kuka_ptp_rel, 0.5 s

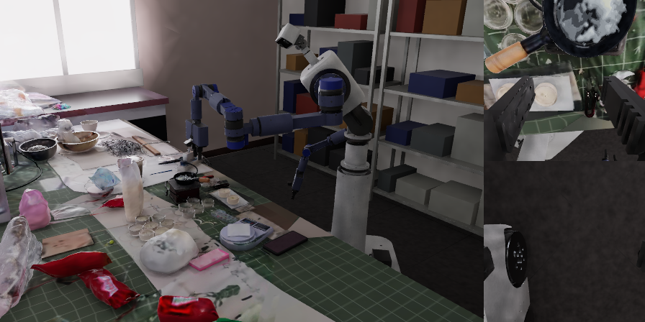R joints -96 78 100 -103 20 46 -8, 270 -432 -267, 24 -2 -97, -1 -100 2, 82. L joints -36 67 -5 -81 -85 93 -96, 669 276 205, 1 1 -100, 62 -79 0, 42. Base. Head 26 61. Camera 180 2026 839, 15 -93 -34, -99 -16 0

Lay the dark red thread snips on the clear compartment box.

R: GRIP(80.9)
L: PTP_REL {A1 12.46, A2 12.77, A3 8.74, A4 2.46, A5 9.69, A6 -11.85, A7 -11.70}
L: GRIP(40.3)
SET_base({forward 0.0, left -0.1, turn_left -0.12})
